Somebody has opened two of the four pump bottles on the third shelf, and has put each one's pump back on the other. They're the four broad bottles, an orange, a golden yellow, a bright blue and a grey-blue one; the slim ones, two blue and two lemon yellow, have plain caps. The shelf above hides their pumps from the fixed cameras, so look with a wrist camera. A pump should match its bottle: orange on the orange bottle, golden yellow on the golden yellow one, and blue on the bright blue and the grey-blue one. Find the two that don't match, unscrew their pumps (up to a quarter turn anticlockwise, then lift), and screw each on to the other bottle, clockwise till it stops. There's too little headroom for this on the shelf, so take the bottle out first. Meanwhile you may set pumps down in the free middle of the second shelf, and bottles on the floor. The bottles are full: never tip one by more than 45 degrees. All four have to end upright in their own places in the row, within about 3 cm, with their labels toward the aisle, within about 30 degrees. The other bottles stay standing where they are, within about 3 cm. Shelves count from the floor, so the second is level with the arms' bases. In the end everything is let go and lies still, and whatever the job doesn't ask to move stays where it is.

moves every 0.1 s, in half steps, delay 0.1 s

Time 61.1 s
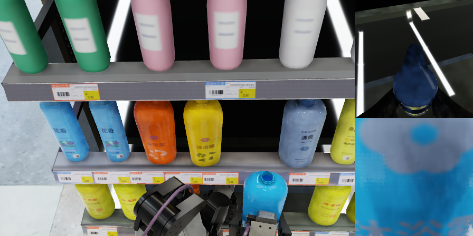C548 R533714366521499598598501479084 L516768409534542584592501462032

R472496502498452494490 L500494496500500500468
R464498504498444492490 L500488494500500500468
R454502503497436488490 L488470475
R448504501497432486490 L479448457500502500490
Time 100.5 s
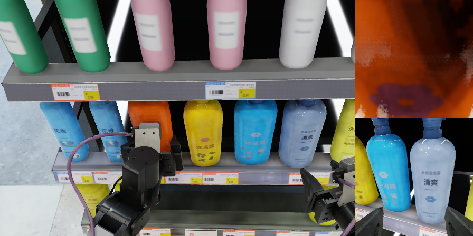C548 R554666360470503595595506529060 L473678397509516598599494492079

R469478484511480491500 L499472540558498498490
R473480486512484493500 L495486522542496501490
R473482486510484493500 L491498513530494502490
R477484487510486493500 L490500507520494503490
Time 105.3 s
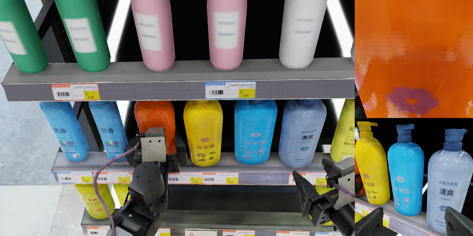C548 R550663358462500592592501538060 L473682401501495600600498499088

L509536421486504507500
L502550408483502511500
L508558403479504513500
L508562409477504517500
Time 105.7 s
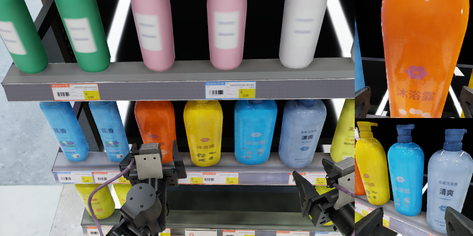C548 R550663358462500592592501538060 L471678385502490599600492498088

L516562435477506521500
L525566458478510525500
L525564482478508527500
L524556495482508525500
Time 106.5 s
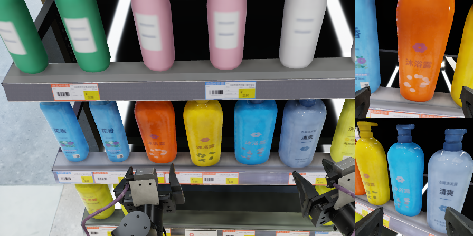C548 R550663358462500592592501538060 L471680375501495600600493498088

L528536502489512517500
L522532503491510515500
L518524503493508510500
L512516501494506506500
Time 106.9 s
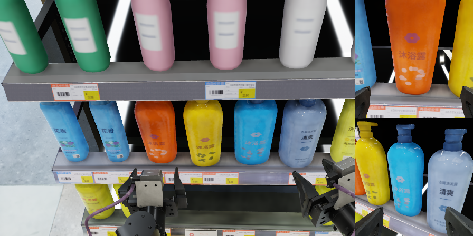C548 R550663358462500592592501538060 L473684375505498600600499495088

L506506500
hold
L498494500
L498494500
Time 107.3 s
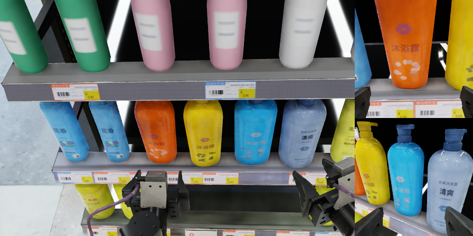C548 R550663358462500592592501538060 L474686375507501600600501492088

L496494500
L496494500
L496494500
L496494500
L496494500
L498494500
L498494500
L498494500
L498494500
L500494500
L500494500
L498494500
L500496500
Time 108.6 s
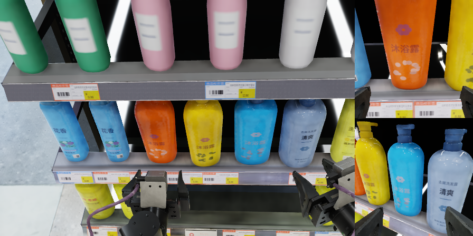C548 R550663358462500592592501538060 L474685375508501600600501492088

hold
hold
hold
hold
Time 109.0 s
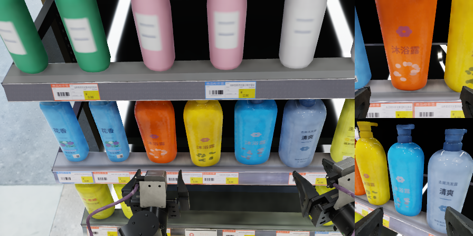C548 R550663358462500592592501538060 L474685375508500600600500492088

hold
hold
hold
hold
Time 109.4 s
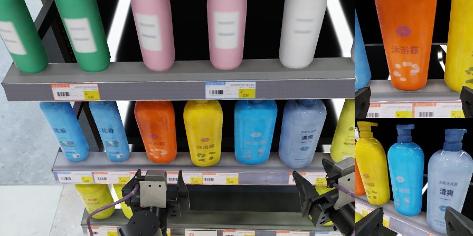C548 R550663358462500592592501538060 L474685375508500600600500492088

hold
hold
hold
hold
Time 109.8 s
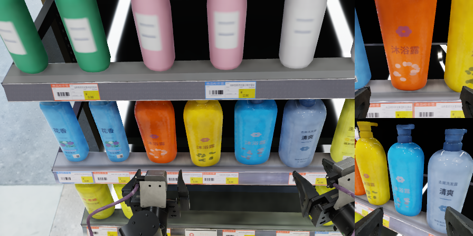C548 R550663358462500592592501538060 L474685375508500600600500492088

hold
hold
hold
hold
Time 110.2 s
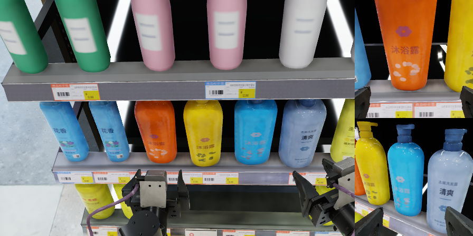C548 R550663358462500592592501538060 L474685375508500600600500492088

done
